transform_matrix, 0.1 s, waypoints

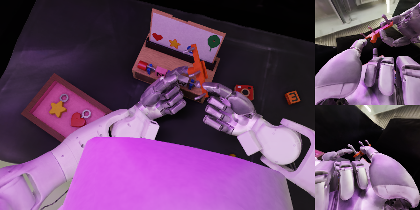R 403 -29 226, 15 81 57, -16 -55 82, 10, tips -43 -86 194, -41 -102 193, -26 -77 97, -6 -78 92, 12 -86 82. L 426 20 196, 17 -49 86, 67 -58 -46, 32, tips -48 76 195, -45 118 196, -27 81 94, -5 83 90, 13 89 80. Camera 174 24 794, 27 6 -96, 21 -98 0
right matrix: -0.975 -0.158 0.155 0.403 0.217 -0.546 0.809 -0.029 -0.043 0.823 0.567 0.226; gripper: 0.010; thumb: -0.043 -0.086 0.194; index: -0.041 -0.102 0.193; middle: -0.026 -0.077 0.097; ring: -0.006 -0.078 0.092; little: 0.012 -0.086 0.082
left matrix: -0.721 0.671 0.173 0.426 -0.654 -0.578 -0.487 0.020 -0.227 -0.465 0.856 0.196; gripper: 0.032; thumb: -0.048 0.076 0.195; index: -0.045 0.118 0.196; middle: -0.027 0.081 0.094; ring: -0.005 0.083 0.090; little: 0.013 0.089 0.080

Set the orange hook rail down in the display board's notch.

right matrix: -0.975 -0.161 0.155 0.404 0.219 -0.535 0.816 -0.028 -0.049 0.829 0.557 0.227; gripper: 0.000
left matrix: -0.722 0.670 0.172 0.427 -0.653 -0.578 -0.489 0.021 -0.228 -0.466 0.855 0.196; gripper: 0.034; thumb: -0.047 0.076 0.195; index: -0.045 0.118 0.195
